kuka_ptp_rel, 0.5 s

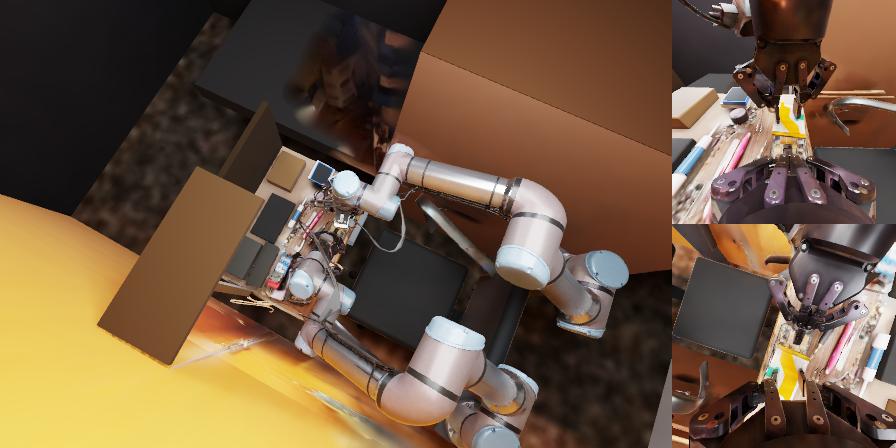R joints 103 -40 60 -110 -89 75, 743 7 53, 0 0 -100, 87 49 0, 35. L joints -82 -135 -91 -40 41 -95, 725 75 28, 15 -73 -67, -98 -21 1, 0. Camera 557 290 1291, 14 -19 -97, -78 -62 0

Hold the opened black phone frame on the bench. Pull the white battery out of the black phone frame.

R: PTP_REL {A1 3.09, A2 1.79, A3 -2.85, A4 0.74, A5 -0.15, A6 30.59}
R: GRIP(24.7)
L: PTP_REL {A1 5.31, A2 8.67, A3 -0.25, A4 -13.16, A5 18.30, A6 12.35}
L: GRIP(26.4)
